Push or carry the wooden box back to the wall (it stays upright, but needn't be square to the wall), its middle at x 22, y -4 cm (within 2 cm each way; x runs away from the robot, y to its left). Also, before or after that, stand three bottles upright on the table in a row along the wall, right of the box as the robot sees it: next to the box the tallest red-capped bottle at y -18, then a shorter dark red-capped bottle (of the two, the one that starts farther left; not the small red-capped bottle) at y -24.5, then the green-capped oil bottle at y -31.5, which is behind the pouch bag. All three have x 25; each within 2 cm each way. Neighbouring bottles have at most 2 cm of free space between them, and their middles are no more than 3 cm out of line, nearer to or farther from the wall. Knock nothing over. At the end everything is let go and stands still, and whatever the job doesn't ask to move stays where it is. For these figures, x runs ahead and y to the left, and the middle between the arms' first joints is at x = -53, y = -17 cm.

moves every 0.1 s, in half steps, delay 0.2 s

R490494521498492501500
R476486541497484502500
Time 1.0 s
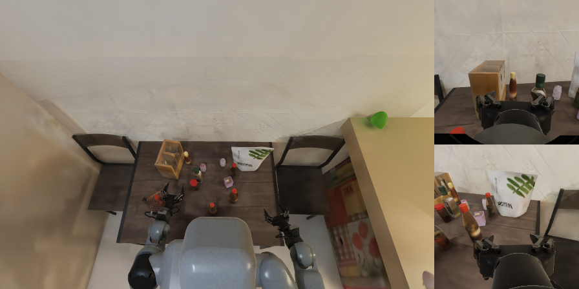C561 R573797317477560577596503527090e588730170 L438798353515529595599500485090e415776194

R467478559497476502495
R461476565496474500495e610506594
R465476565497476499500e608488599
R458480557499474498495
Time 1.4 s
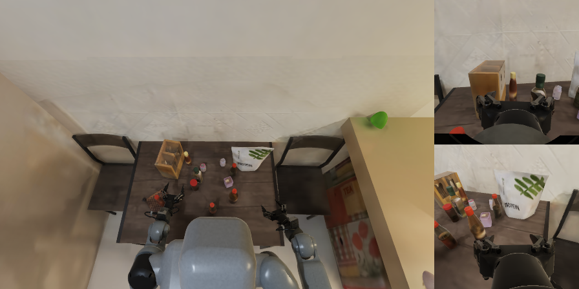C561 R568795324468562572593507536088e598734179 L438798353515529595599500485090e415776194

R456482557497474499495
R449480558497474499500e585470619
R447480558499476498494e578454623
R443486548498476497495
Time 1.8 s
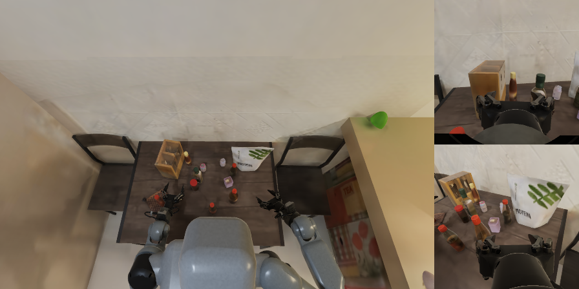C561 R559791335456563564586509551082e616732199 L438798353515529595599500485090e415776194

R441486545498476497500
R436486541501478497495
R433488536502480496495
R428492529502482496500e523440611
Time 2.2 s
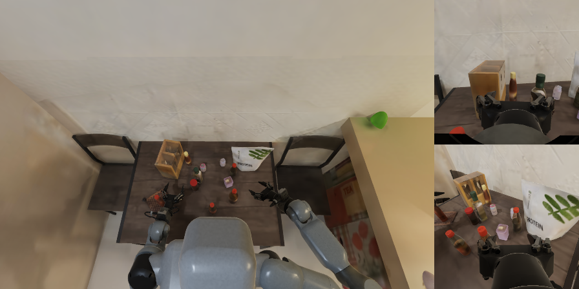C561 R548788345447564555577509563077e628724221 L438798353515529595599500485090e415776194

R427494523502484496494
R425502512502484496495
R425502510502484496500
R454506503501490497500
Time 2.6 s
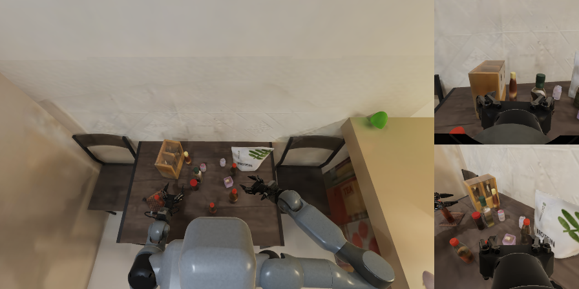C561 R534785351442563551570506571071e632714241 L438798353515529595599500485090e415776194

R454504506500492496500
R441504512497492495500
R423500513498488494500
R424500515499488491494
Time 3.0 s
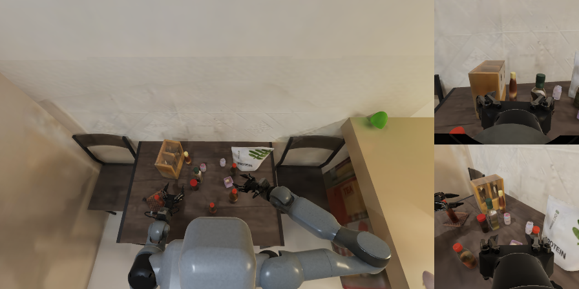C561 R523786353440564548566505575069e631706257 L438798353515529595599500485090e415776194

R423500513496488490494
R423498516496490490500
R452500510498494494500
R452502510497494492500
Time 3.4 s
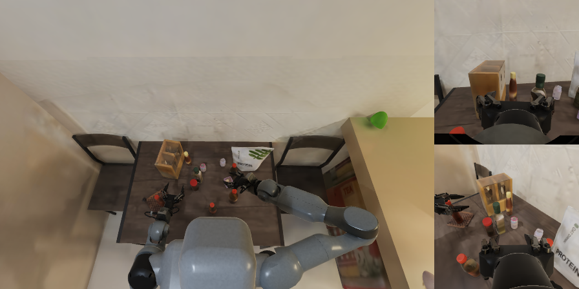C561 R509785356440568543561504579064e624697277 L438798353515529595599500485090e415776194

R444504517494496490500
R425498519494492487500
R450498511497494492500
R449500513496494490500
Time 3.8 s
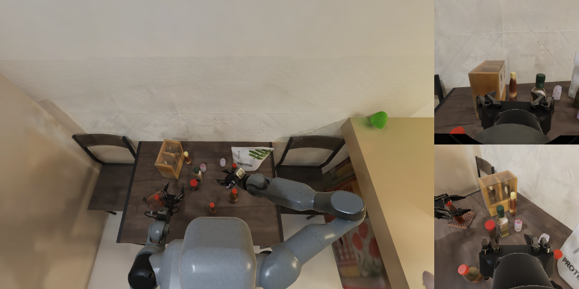C561 R498785359443573539559503580063e616692291 L438798353515529595599500485090e415776194

R444506519492496488500
R423500525494494487500
R451502512496496490500
R457504511497496492500e439470539
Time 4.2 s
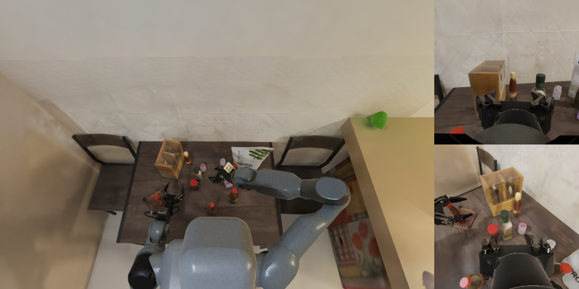C561 R488785363448578534557502582063e604687304 L438798353515529595599500485090e415776194

R459512514496498493500e434468537
R458508520499498491500
R466508514497498492500
R475504509
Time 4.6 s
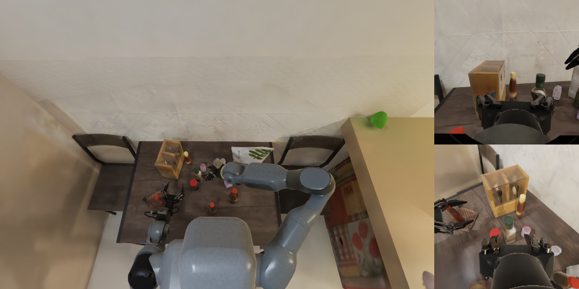C561 R479786365452582531556502583063e592683312 L438798353515529595599500485090e415776194

R481508507e465480513
R486512504e464478511
R490510506500498496500
R490508506
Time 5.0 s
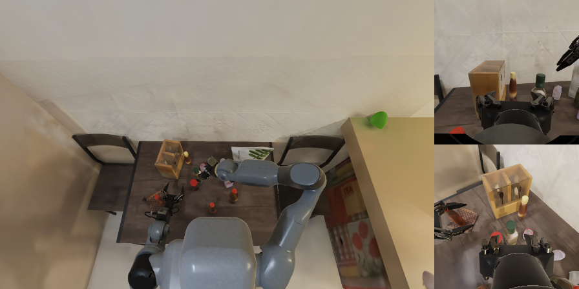C561 R474788367453583530556502583063e584680316 L438798353515529595599500485090e415776194

R490508506
R490510504
R489510505e474488507
R492508503e474482504
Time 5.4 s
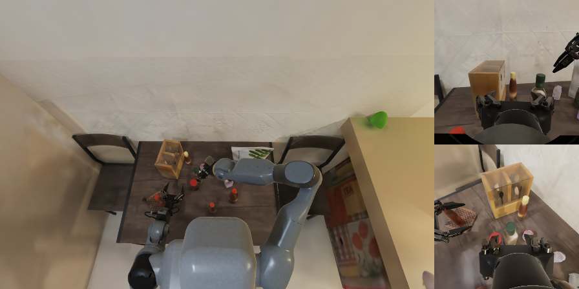C561 R472789368454584529555501583063e580679317 L438798353515529595599500485090e415776194

R499504503
hold
hold
hold
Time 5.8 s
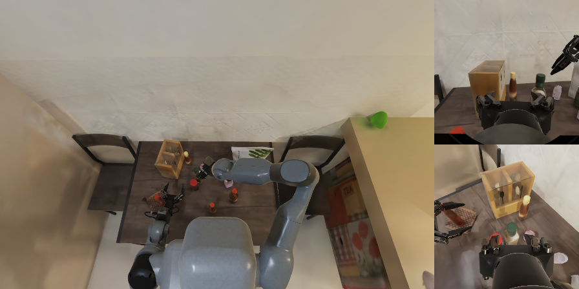C561 R471791368454584529555501583063e577677318 L438798353515529595599500485090e415776194

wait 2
R487518509499500498495
R474536519499500498495
R467552519499500498490
R466556517500500500493
R479538508500500500495
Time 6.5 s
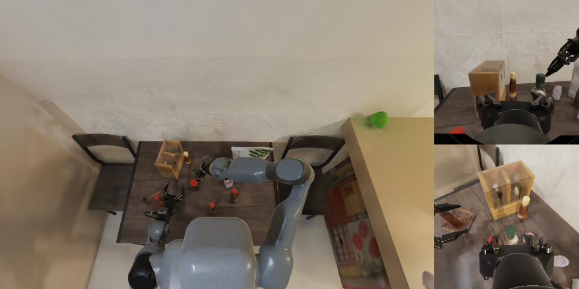C561 R468795372455584529556501583059e573679320 L438798353515529595599500485090e415776194

R488528503499500498495
R488526508
R490520504500500500460e498528508
R497510499500498500460e508520505
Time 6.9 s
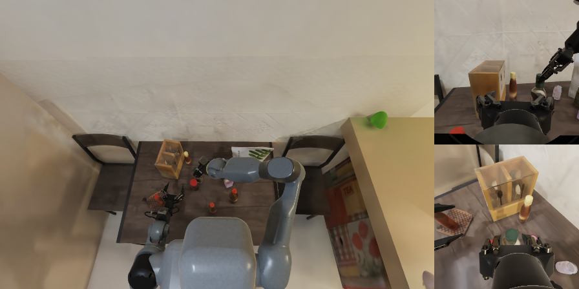C561 R464801374455584529556501583051e568684324 L438798353515529595599500485090e415776194

R501502497498500501461
R502502499500500500472
R502502499500500500472
R500502500500500500472
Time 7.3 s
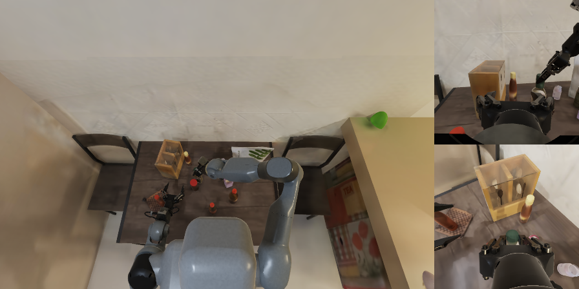C561 R463803374455584529555501583029e568687325 L438798353515529595599500485090e415776194

R500486500
R502472499
R498448501
R495428508
R494446509
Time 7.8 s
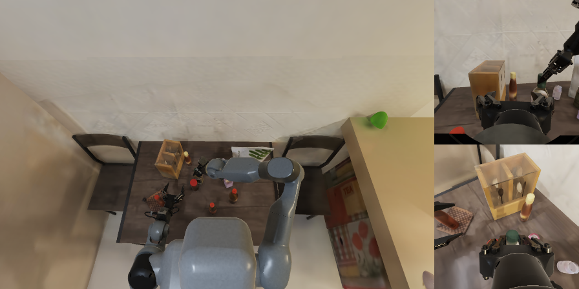C561 R464801373456585528555501583029e568686324 L438798353515529595599500485090e415776194

R494474509
R497492502
R497492502
R497492502
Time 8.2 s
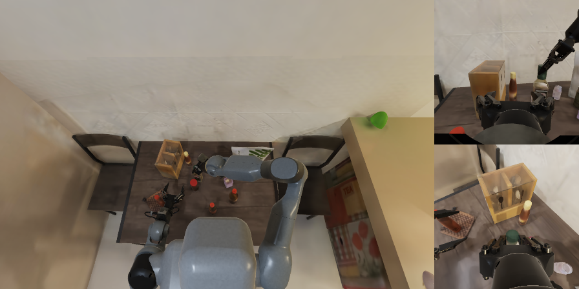C561 R464794374455585529555501583029e570682323 L438798353515529595599500485090e415776194

R497492502
R497494502
R497496502
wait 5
R522486498500508500490
R546474497500516500490
R563466502500520500490
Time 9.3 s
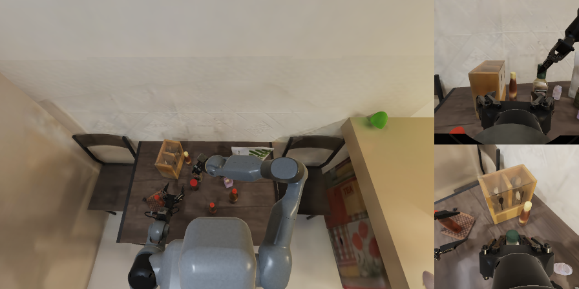C561 R464793374455584529556501583029e571681322 L438798353515529595599500485090e415776194

R567464509500522500490
R569466511502522499490
R567468519502520499490e531468471
R565470527500520500490e525468472
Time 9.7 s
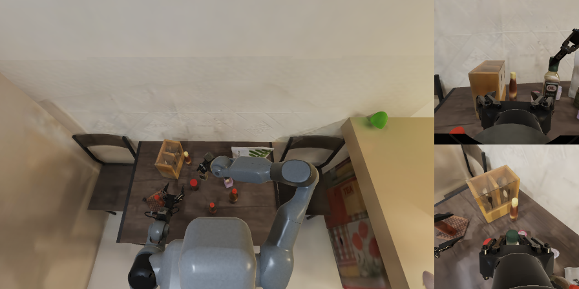C561 R475787375460584535567501574029e578677317 L438798353515529595599500485090e415776194

R566468536502520499490
R544480524502514499490
R538486530499512498490
R543484541499514498490
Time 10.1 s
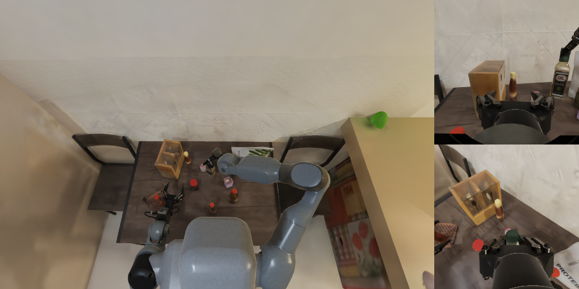C561 R487780380465584541576501564029e584672312 L438798353515529595599500485090e415776194

R554476558502518499490
R537484540502512499490e496480490
R533490541500512500490e490482495
R536490553499512498490
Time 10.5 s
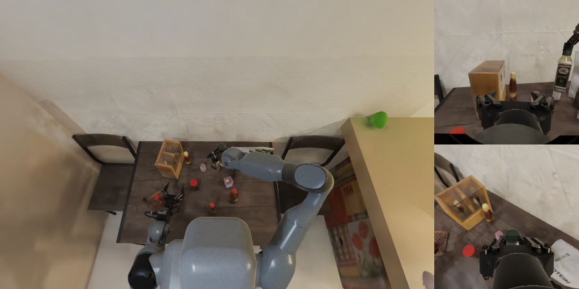C561 R494777388469584544582501557029e585671311 L438798353515529595599500485090e415776194

R546486568501514497490
R529492546502510499490
R529502538500510500490
R537508547499512498490e481496507
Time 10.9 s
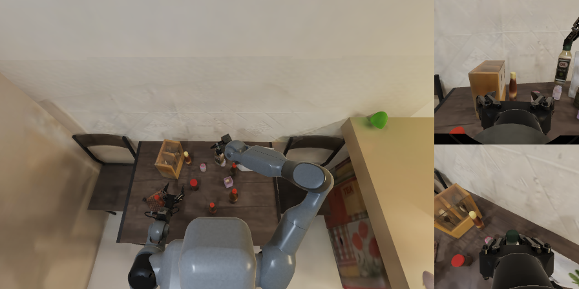C561 R501774398472584546587501550029e584669310 L438798353515529595599500485090e415776194

R550506563499514498490e478494510
R532502543501508497490
R533506541501508497490
R541518545499510498490
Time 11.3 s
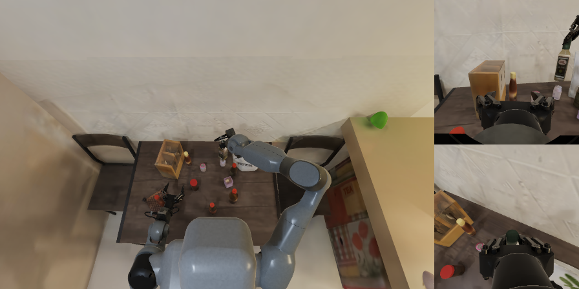C561 R507774407476584548590501543029e581669312 L438798353515529595599500485090e415776194

R553524557499514498490
R537518536499508498490e482502509
R534524531499508498490e480502510
R542528540499508498490
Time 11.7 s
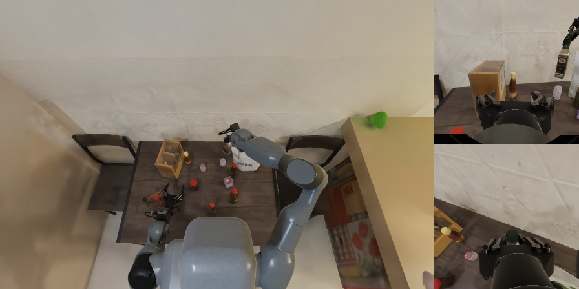C561 R515776417479584550593501537029e580671314 L438798353515529595599500485090e415776194

R552532552502512499490
R538528530499508498490
R536532527499506498490
R541538535499508498490e480520517
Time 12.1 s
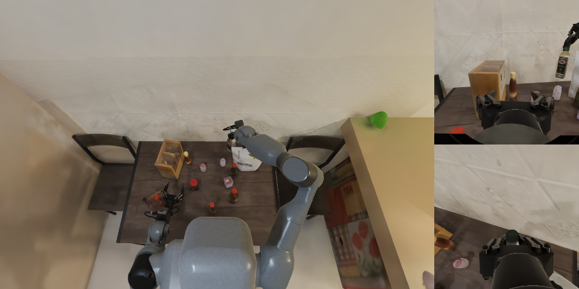C561 R522780424482584551595501531029e577674316 L438798353515529595599500485090e415776194

R554546544501510497490e478526521
R552548540501508497490
R549550540499508498490
R541542531499508498490
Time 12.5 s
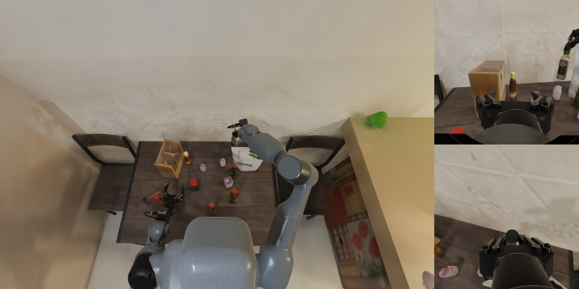C561 R529786432485584552596501526029e575678319 L438798353515529595599500485090e415776194

R532540525499506498490
R525538520499504498490
R525536517498504497490
R517524508
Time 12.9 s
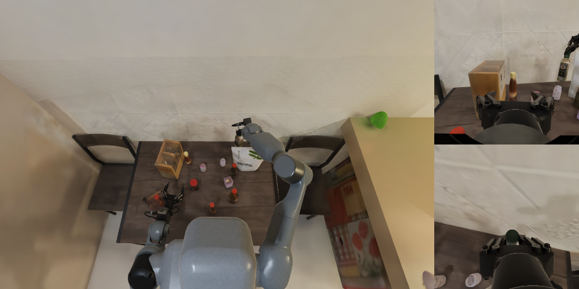C561 R536793438487584553598502522029e573685322 L438798353515529595599500485090e415776194

R508522502
R504524500
R504526500
R504522500
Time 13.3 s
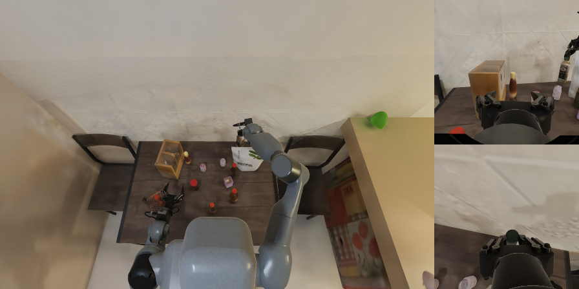C561 R539797440488584552598501520029e572689324 L438798353515529595599500485090e415776194

R506518501
R506516501
R504518500
R503518498
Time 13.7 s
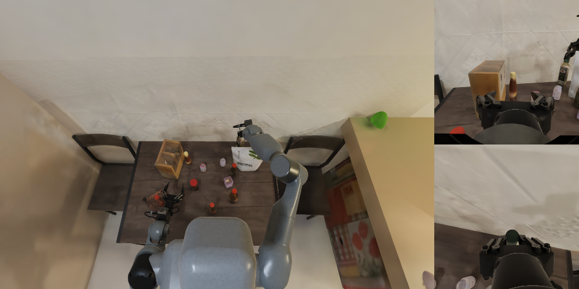C561 R539801440488584552598501520029e572691325 L438798353515529595599500485090e415776194

R503514498500500500517
R504508500500500500517
R504504500499502498514e492496503
R506508494e492496503
